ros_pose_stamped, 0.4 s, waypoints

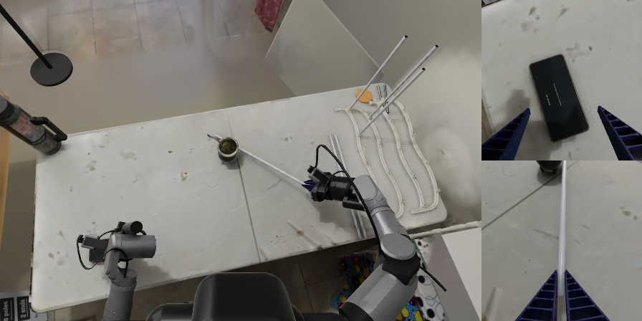R 481 -319 102, 35 56 -75, 85 -52 0, 11. L 249 410 104, 10 55 -83, 98 -17 1, 93. Camera 153 4 1216, 36 -6 -93, -1 -100 5
right_pose: {position: {x: 0.4814, y: -0.3193, z: 0.1021}, orientation: {x: -0.817, y: -0.457, z: -0.308, w: 0.170}}
right_gripper: {position: 0.0114}
left_pose: {position: {x: 0.2491, y: 0.4099, z: 0.1040}, orientation: {x: -0.732, y: -0.615, z: -0.225, w: 0.186}}
left_gripper: {position: 0.0929}

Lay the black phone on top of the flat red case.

right_pose: {position: {x: 0.4249, y: -0.2604, z: 0.1031}, orientation: {x: -0.684, y: -0.638, z: -0.260, w: 0.240}}
right_gripper: {position: 0.0000}
left_pose: {position: {x: 0.2490, y: 0.4100, z: 0.1039}, orientation: {x: -0.732, y: -0.615, z: -0.225, w: 0.185}}
left_gripper: {position: 0.0936}
